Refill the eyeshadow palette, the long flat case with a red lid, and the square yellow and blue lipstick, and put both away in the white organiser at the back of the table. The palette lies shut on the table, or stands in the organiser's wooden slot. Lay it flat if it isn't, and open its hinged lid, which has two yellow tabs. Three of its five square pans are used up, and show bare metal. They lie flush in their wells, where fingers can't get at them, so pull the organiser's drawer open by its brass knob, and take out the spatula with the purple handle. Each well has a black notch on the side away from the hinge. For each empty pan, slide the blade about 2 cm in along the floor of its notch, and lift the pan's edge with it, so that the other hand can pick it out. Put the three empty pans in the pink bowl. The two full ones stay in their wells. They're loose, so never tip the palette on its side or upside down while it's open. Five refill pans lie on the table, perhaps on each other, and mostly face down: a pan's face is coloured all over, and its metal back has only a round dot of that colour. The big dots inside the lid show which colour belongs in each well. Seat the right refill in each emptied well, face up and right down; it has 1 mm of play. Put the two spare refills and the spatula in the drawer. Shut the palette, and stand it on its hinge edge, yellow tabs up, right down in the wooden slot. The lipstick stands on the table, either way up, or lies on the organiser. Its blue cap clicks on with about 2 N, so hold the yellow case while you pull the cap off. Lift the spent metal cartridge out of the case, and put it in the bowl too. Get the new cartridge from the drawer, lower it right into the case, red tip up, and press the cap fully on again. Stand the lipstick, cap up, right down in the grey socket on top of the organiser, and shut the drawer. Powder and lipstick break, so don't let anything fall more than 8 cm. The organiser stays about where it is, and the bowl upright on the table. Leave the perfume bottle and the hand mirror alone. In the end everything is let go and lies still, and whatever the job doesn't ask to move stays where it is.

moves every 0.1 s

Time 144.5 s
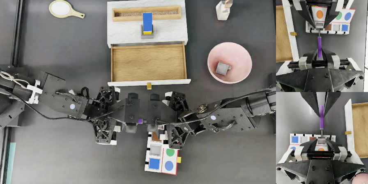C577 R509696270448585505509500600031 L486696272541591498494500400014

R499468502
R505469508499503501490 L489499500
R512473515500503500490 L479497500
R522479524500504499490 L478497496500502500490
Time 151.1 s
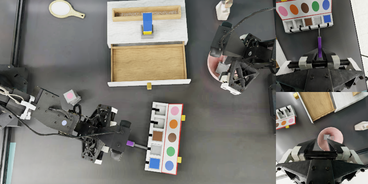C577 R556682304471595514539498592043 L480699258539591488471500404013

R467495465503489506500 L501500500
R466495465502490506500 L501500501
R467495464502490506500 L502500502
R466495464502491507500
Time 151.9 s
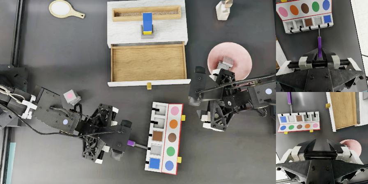C577 R539685281462592512522497598043 L480699258539591488470500405013

R467494461500494508500 L502500503
R467494460500495508500 L502500501
R467494459499495508500 L501501500500498501490
R467493460499495507500 L501501499
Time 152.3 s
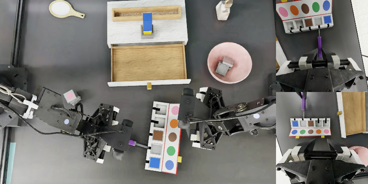C577 R530686269457590510517497598043 L481700258539591488471500404013

R467493459498496507500 L501502498500498500490
R467492459498497508500 L501501496500498500490
R468492458498497508500 L502501495
R467497461498497508500 L503501493500497500490
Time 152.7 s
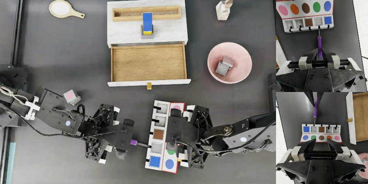C577 R521688258453588509515498599043 L482700258539591490475500403013

R467501464498497507500 L504500493500496500490
R473500472498498506500 L503500493
R476501482498498505500 L504499492500497500490
R479501489498499505500 L505499491500496500490
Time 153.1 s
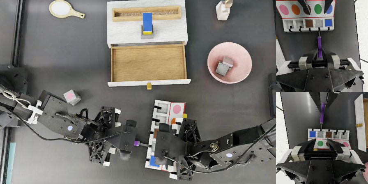C577 R514693252451587508514498599043 L484700257539592492481499402014

R483499493498499504500 L504500493500497500490
R486494497499500504500 L504500492501497499490
R487490501500500504500 L505499491501496499490
R488488501500501504500 L504500493
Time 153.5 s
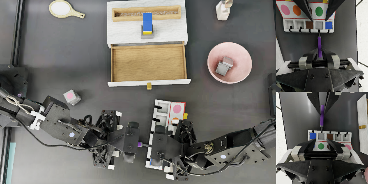C577 R512695252450586509513497599043 L485700255540591494487500401013

R489488499499501504500 L503499496
R491487498499501504500 L501497498
R491488497498501504500 L500493497
R492487496498500504500 L500492498
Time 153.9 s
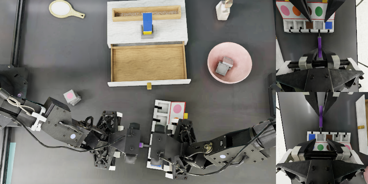C577 R512695252450586510513497599043 L486700255540592495487500401014

R492488496498500504500 L500489498
R492489497498500504500 L500488498
R495490498 L501486498
R496492499 L502487498
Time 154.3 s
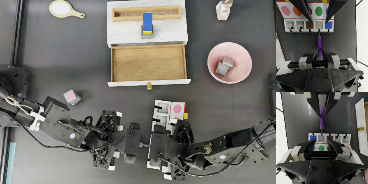C577 R510693252448585509513498599043 L485699255539592495487501401014

R498494499 L502489498
R499497500 L502491498
R499498500 L502492497
L502492498
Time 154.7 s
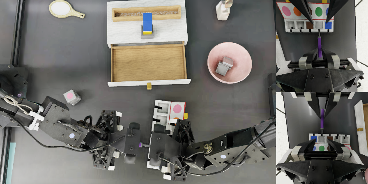C577 R510692252447584508513499599043 L485698255539592495486501401014

L502492497
L502493498
L501496498
L501498498
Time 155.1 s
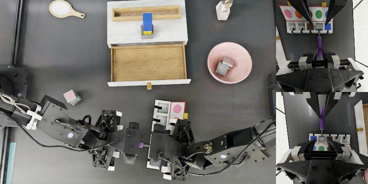C577 R510692252447584508513499599043 L486696255540591495486500401014

L500499499
hold
hold
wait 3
R499504500
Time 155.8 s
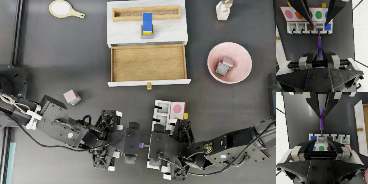C577 R510692252447584508514499599043 L486696255541591495486500401013

R499508501
R498510501
R499514502500500498500
R500516502
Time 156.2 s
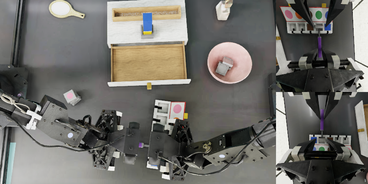C577 R509693252446584507514500599043 L486696255541591495486500401013

R500516502500501498500
R500514502
R501511501
R502509501
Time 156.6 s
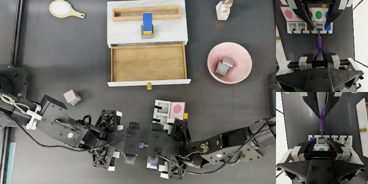C577 R508695252446584507515501599043 L486696255541591495486500401013

R502507501
R502507501
R503509501
R502506501
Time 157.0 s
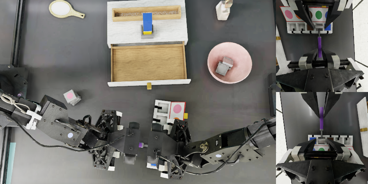C577 R508696252447584508515500599043 L486696255541591495486500401013

R501503500
R501502500
hold
hold
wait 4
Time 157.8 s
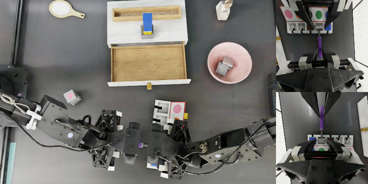C577 R509697252447585508515500599043 L486696255540591495486500401013

R501501500500500500479
R500500500500500500479
R500500500500500500488
R501501500500499500492
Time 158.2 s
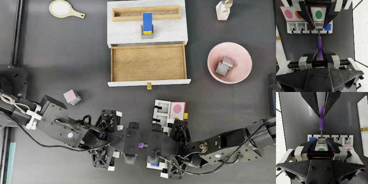C577 R509697252447585508515500599031 L486696255540591495486500401013

R500500500500499500492
R501500500500500500492
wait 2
R501485501
R502470501
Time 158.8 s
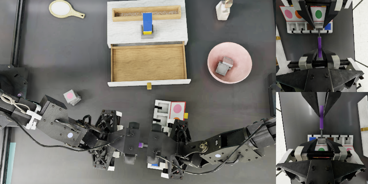C577 R509696252448585508514499599031 L486696255540591495486500401013

R500468501
R503469507499501501490 L489498501
R507472513499500500490 L477497502
R514476523499501499490 L480493507499499500490
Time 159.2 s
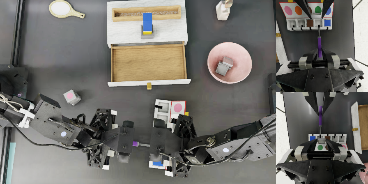C577 R512687255449586508513498599031 L482695256541591495486500401013

R522485531499502498490 L488492513
R525489533500502497490 L494493517
R517493523 L498496515
R518494522499502498490 L500495522500496501490
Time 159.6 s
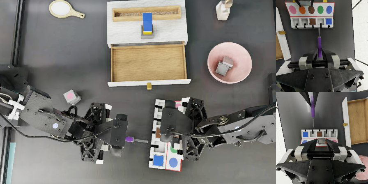C577 R519684264453588509515498599031 L479692259541591494486500401013

R522494525499502498490 L502493527500496501490
R526492532500502497490 L504491534500496501490
R518494524500502498490 L503494525500496501490
R519496523499503498490 L503495528500496501490
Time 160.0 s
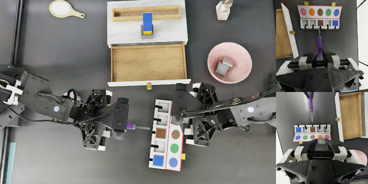C577 R527683273456589509516498599031 L481689268541591495488500401013

R522496525499503497490 L503495532500497501490
R526494532499504497490 L505494542500495501490
R519496523499504498490 L503497532499495501490
R519496523499505498490 L503497531499495501490
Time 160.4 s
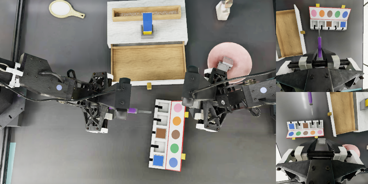C577 R534681282459590510520498598031 L482687279541591496491500400013

R522497525499504497490 L505496533499496500490
R526496531499505496490 L507495541499495500490
R519498523499505497490 L506496532499495499490
R519497522499506498490 L507495531499495499490
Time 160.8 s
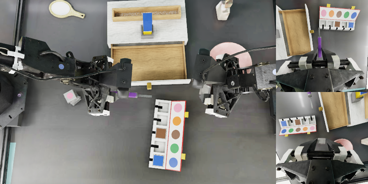C577 R542679291462592512524498597031 L482686290541591498494500400013

R522497524499506497490 L509494533499496499490
R527497531498508496490 L510493541499495498490
R519499523498506497490 L509495532499495499490
R519499522498507498490 L508498531499496499490
